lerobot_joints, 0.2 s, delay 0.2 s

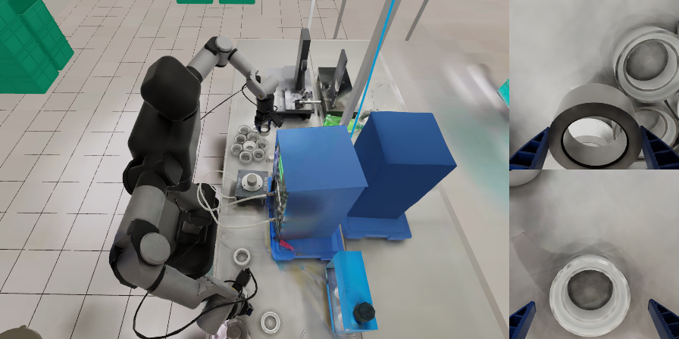R joints -25 -105 63 -86 44 -43 -2, 253 -514 56, 14 23 -96, 87 -50 0, 89. L joints -76 84 -86 -102 -88 -66 -81, 356 344 87, 0 1 -100, -70 -71 -1, 68. Camera 320 -664 1143, -1 57 -82, 100 2 0
{"right_j1.pos": -24.8, "right_j2.pos": -104.8, "right_j3.pos": 63.2, "right_j4.pos": -85.9, "right_j5.pos": 44.3, "right_j6.pos": -43.5, "right_j7.pos": -2.2, "right_grip.pos": 87, "left_j1.pos": -76.4, "left_j2.pos": 84.5, "left_j3.pos": -86.1, "left_j4.pos": -102.0, "left_j5.pos": -87.8, "left_j6.pos": -66.1, "left_j7.pos": -80.6, "left_grip.pos": 66}

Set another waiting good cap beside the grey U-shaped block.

{"right_j1.pos": -25.1, "right_j2.pos": -100.2, "right_j3.pos": 63.9, "right_j4.pos": -84.2, "right_j5.pos": 47.4, "right_j6.pos": -41.6, "right_j7.pos": -0.5, "right_grip.pos": 77, "left_j1.pos": -77.2, "left_j2.pos": 82.9, "left_j3.pos": -83.8, "left_j4.pos": -121.3, "left_j5.pos": -94.8, "left_j6.pos": -68.9, "left_j7.pos": -99.1, "left_grip.pos": 26}
